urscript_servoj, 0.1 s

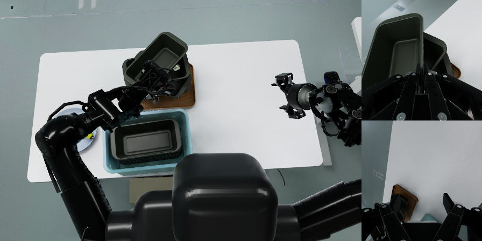R joints 135 -63 -53 100 31 -1 -42, 400 -296 294, 42 19 -88, -83 -31 -47, 79. L joints -95 27 18 -82 74 -19 15, 530 81 235, 65 -34 -68, -65 -72 -26, 9. Camera 6 41 1227, 33 -1 -94, -5 -100 -1
servoj([2.3565, -1.0991, -0.9190, 1.7528, 0.5470, -0.0102, -0.7401]) # right
rq_move(26) # right
servoj([-1.6552, 0.4691, 0.3158, -1.4291, 1.3002, -0.3273, 0.2661]) # left
rq_move(230) # left

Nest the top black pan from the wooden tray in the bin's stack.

rq_move(24) # right
servoj([-1.6584, 0.4677, 0.3138, -1.4274, 1.2994, -0.3269, 0.2682]) # left
rq_move(255) # left
